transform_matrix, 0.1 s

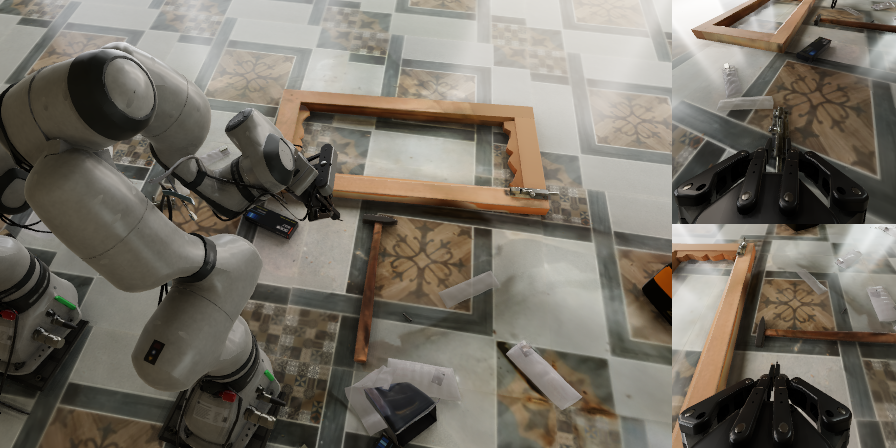R 421 -304 90, 13 -52 -84, -97 -23 0, 5. L 335 203 25, 31 -55 -77, -87 -50 1, 27. Camera -235 -535 1073, 53 18 -83, 33 -95 0
right matrix: 0.190 -0.974 0.126 0.421 -0.823 -0.228 -0.521 -0.304 0.536 -0.005 -0.844 0.090; gripper: 0.005
left matrix: 0.387 -0.868 0.311 0.335 -0.670 -0.497 -0.552 0.203 0.633 0.005 -0.774 0.025; gripper: 0.027

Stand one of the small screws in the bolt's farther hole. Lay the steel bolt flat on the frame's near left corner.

right matrix: 0.188 -0.974 0.125 0.421 -0.822 -0.226 -0.523 -0.304 0.538 -0.005 -0.843 0.090; gripper: 0.000
left matrix: 0.387 -0.862 0.328 0.337 -0.658 -0.508 -0.556 0.199 0.646 0.000 -0.763 0.018
